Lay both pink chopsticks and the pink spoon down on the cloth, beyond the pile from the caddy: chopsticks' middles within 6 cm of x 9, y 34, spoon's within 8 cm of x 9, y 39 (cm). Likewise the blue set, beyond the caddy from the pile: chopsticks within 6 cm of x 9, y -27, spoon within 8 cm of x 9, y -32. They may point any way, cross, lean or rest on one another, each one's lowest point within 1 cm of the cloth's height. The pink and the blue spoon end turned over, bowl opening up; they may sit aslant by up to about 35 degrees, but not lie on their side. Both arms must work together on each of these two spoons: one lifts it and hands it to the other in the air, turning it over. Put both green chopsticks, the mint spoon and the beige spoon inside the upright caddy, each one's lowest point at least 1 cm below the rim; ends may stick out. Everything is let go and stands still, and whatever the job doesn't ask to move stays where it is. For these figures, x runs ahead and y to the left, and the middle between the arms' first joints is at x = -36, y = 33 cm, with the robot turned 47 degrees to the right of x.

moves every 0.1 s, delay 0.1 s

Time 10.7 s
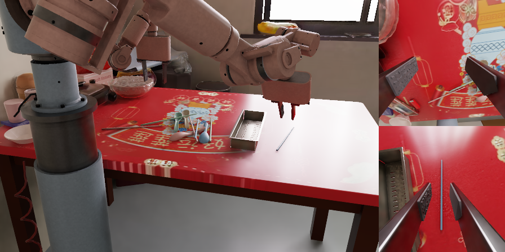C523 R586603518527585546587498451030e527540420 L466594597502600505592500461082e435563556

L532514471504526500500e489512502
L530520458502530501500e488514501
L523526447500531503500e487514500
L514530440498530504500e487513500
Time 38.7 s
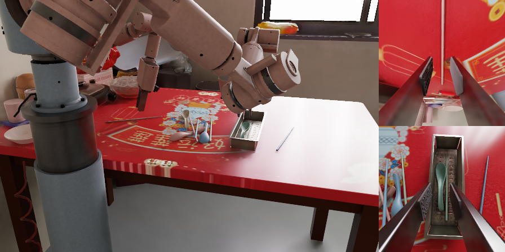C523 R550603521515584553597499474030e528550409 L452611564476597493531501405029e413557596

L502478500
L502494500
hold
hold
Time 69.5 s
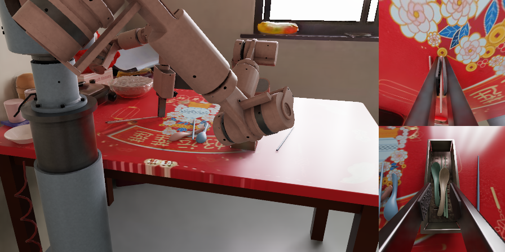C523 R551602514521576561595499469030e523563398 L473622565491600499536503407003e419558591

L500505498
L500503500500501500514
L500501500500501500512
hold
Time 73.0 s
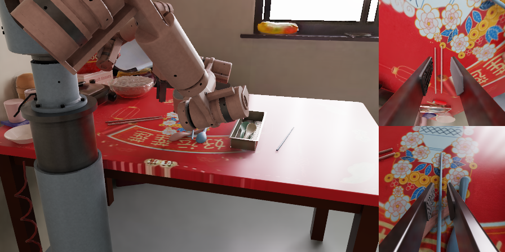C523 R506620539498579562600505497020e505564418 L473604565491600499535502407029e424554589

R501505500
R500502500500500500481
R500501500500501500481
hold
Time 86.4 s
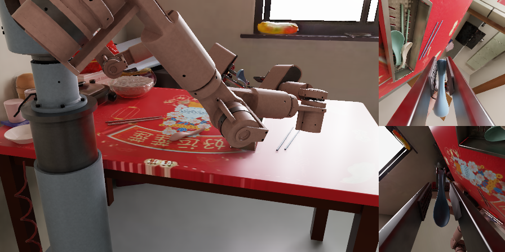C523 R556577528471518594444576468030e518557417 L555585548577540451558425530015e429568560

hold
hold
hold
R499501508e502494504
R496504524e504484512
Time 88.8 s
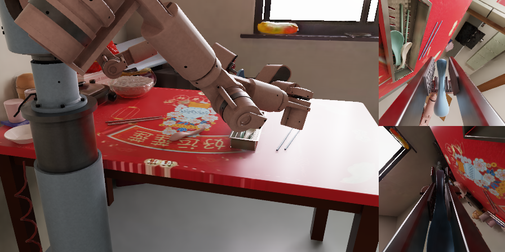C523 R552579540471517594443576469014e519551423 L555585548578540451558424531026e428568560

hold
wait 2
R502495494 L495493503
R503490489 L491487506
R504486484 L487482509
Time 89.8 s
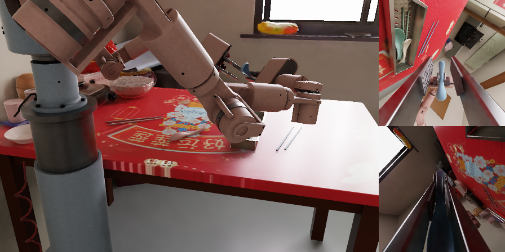C523 R554572533471517594443576469014e517556420 L549576553578540452558424531029e425569565

hold
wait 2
R501506501499500497490e502499500
R505520502495499488490e503498499
R511539502489499477490e505496498
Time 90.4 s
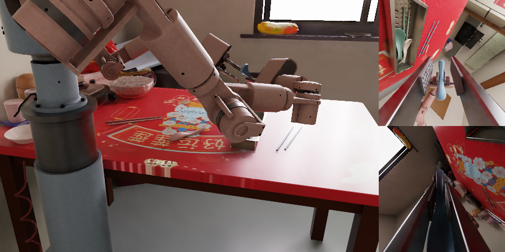C523 R554575533472520594447578468014e517556420 L549576552578540452558424531029e425569565

R521553500485498467490e506496496
R531561494482496458490e508495495
R544561485479493452490e509495494
R554555477478490448490e510493493
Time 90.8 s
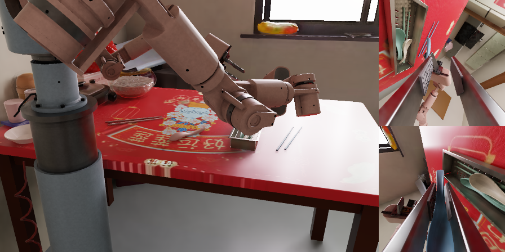C523 R565598532487552585496585447014e520554418 L549576552578540452558424531029e425569565

R562542473478487447490e510494493
R564528471478485449490e511492493
R561513474479485454490e510492494
R553503478481486461490e508493495
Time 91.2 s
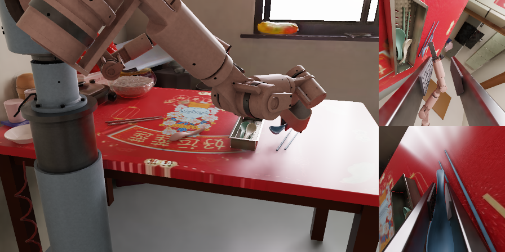C523 R590615521523572565562541433014e524552415 L549576552578540452558424531029e425569565

R539497485486489471490e506495496
R522497491492493483490e504498497
R509499496497497494490e502499499
R502500499
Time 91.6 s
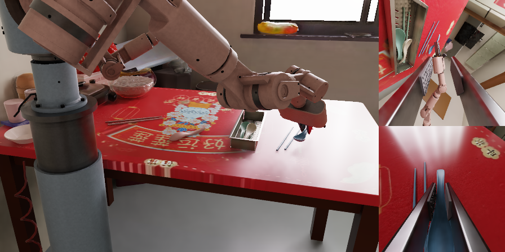C523 R604615516541571557580503439014e526550413 L549576552578540452558424531029e425569565

hold
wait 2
R500504500
R500508500500501500490
R500511500
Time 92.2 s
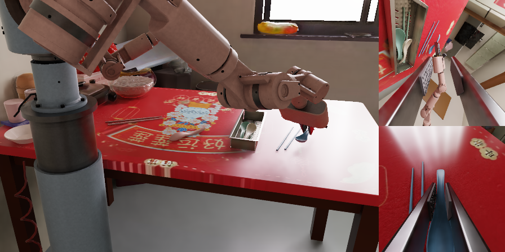C523 R605616515541571557579502439014e526550413 L549576552578540452558424531029e425569565

R500511500
R500508500
R499505501
R499502501500500500514
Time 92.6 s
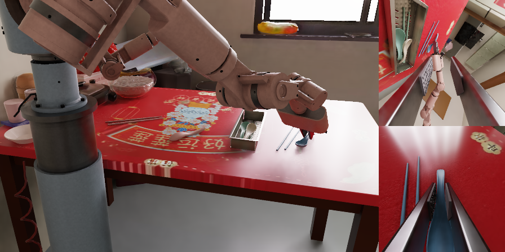C523 R606619515542571557579502439014e526550414 L549576552578540452558424531029e425569565

R500501500500500500512
hold
hold
hold
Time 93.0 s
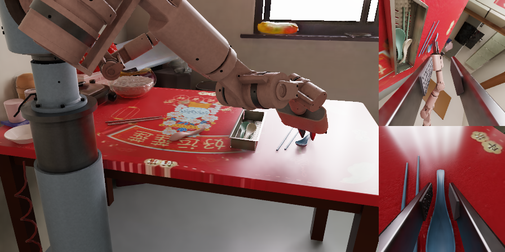C523 R606620515542571557579502439027e526550414 L549576552578540452558424531029e425569565

hold
R500492500
R500485500
R500476500500500500504
R500469499
R501467500
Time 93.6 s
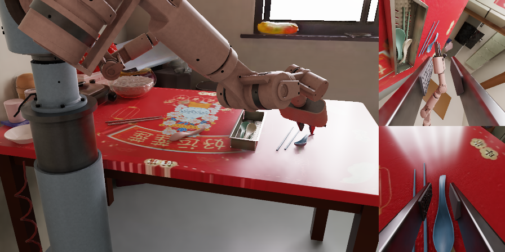C523 R604612516541571557579504439029e526550413 L549576552578540452558424531029e425569565

R502467499
R501480499
R501494500
hold
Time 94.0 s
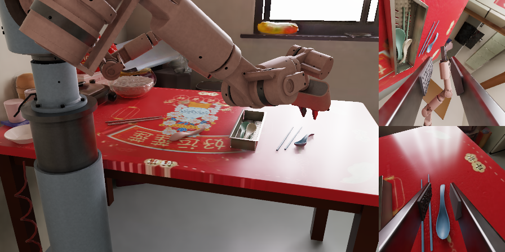C523 R605601516542570558579503439030e528549412 L549576552578540452558424531029e425569565

hold
hold
hold
R497501502e499500501
R486502507500500502500e497500503
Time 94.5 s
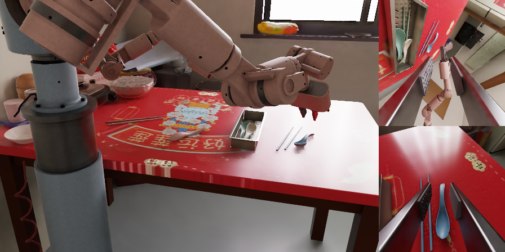C523 R605602516541571557579503439030e528549412 L549576552578540452558424531029e425569565

R472504514500500506500e495500507
R459506521500500508500e492499511
R448506525499501510500e490499513
R438506526498501511500e488498516
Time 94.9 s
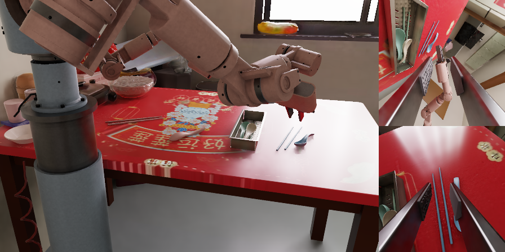C523 R592605521535575556577511437030e526549415 L549576552578540452558424531029e425569565

R432505526498502511500e486499516
R428505523498503511500e485499516
R426504520496503510500e484498517
R427504515495503510500e484496518
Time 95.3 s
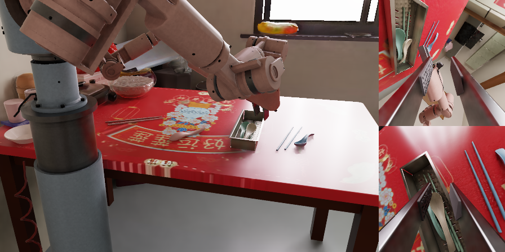C523 R563607530524582552570522432030e520548421 L549576552578540452558424531029e425569565

R429502511496504509500e484497516
R434501507496505507500e484497515
R440500503495505505500e484496515
R447499500495505504500e485496514
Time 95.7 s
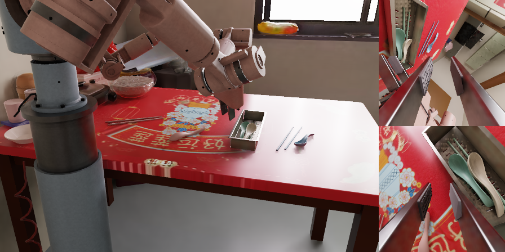C523 R534609533517588544561525425030e513547428 L549576552578540452558424531029e425569565

R456498499496505502500e487496511
R465498498497504501500e490497509
R475498498498502501500e493498506
R486499499e496499503
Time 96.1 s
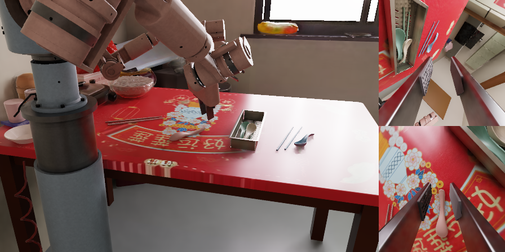C523 R517608532517591537554523419030e508545432 L549576552578540452558424531029e425569565

R494499500e498499501
hold
hold
hold
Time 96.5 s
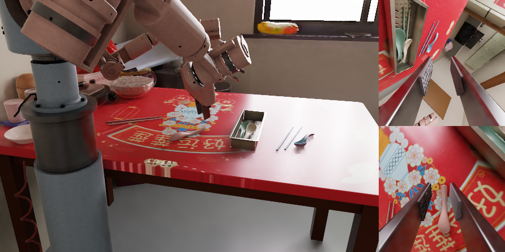C523 R515608532517591537554523419030e507545433 L549576552578540452558424531029e425569565

hold
R500506501501502498500
R499512502501503497500
R497514502501502496500
R498514502501502496500
R499514501
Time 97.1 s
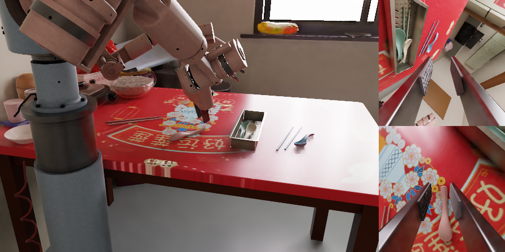C523 R515612533523590538551522417030e505547433 L549576552578540452558424531029e425569565

R499514500e501500499
R499514500e502500499
R501514500
R500515500
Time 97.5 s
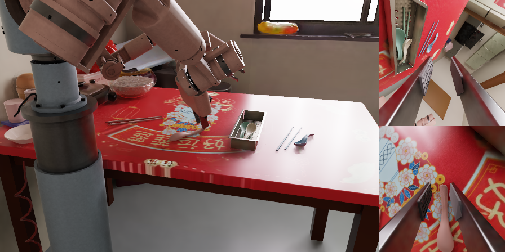C523 R514618533524589538551521417030e505548432 L549576552578540452558424531029e425569565

R500510499
R499505499
R500504500
R500503500500500500470
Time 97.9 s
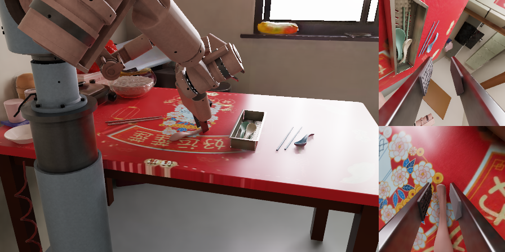C523 R514621533524589538551521417030e504550432 L549576552578540452558424531029e425569565

R500501500500500500470
R500500500500500500486
R500500500500500500486
R500500500500499500486
R500493500
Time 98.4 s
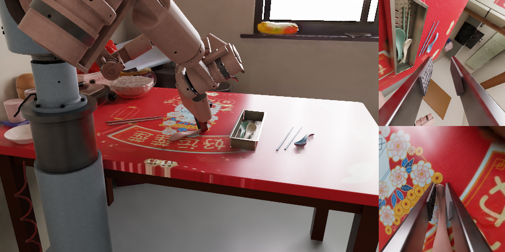C523 R514622533524589538551521417016e504549432 L549576552578540452558424531029e425569565

R500485500
R500472500
R501462500
R501476501e508486504
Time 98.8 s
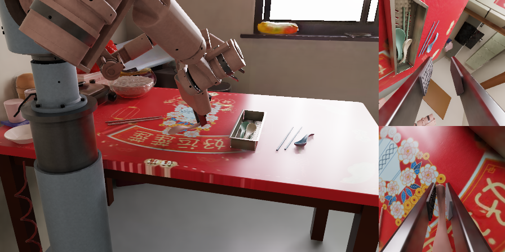C523 R514614533524589538552521417015e505547433 L549576552578540452558424531029e425569565

R501493501e505492502
hold
hold
hold
